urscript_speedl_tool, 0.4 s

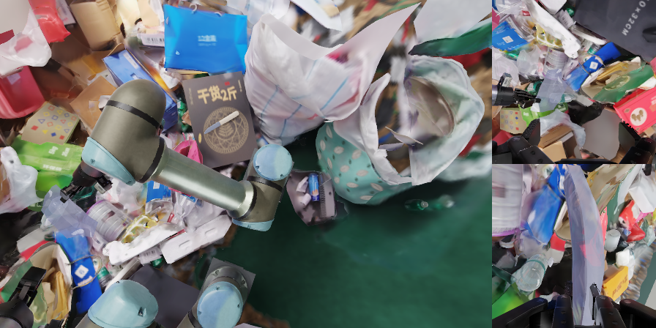R -646 972 94, -72 45 -53, -13 -84 -53, 20. L -446 592 -146, -44 89 13, -34 -3 -94, 87. Camera 1308, 0 98 22, 100 0 0

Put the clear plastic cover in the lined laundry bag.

speedl(in_tool([-0.026, 0.040, -0.108, 0.01, 0.02, 0.13]), a=5) # right
rq_move(255) # right
speedl(in_tool([0.000, 0.000, 0.000, 0.00, 0.00, 0.00]), a=5) # left
rq_move(0) # left
